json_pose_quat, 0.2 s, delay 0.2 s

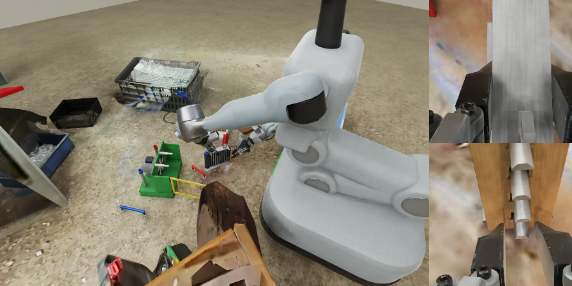R 320 -97 28, 52 64 -57, 77 -63 0, 20. L 382 -20 107, -35 -44 -83, -78 63 0, 29. Camera -36 773 1090, 34 -62 -71, -88 -48 0
{"right": {"position": [0.320, -0.097, 0.028], "rotation": [0.198, -0.801, -0.378, -0.419], "gripper": 0.020}, "left": {"position": [0.382, -0.020, 0.107], "rotation": [0.264, 0.413, -0.863, 0.126], "gripper": 0.029}}

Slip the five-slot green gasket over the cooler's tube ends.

{"right": {"position": [0.308, -0.109, 0.031], "rotation": [0.198, -0.801, -0.379, -0.418]}, "left": {"position": [0.374, -0.027, 0.108], "rotation": [0.270, 0.408, -0.863, 0.127], "gripper": 0.000}}
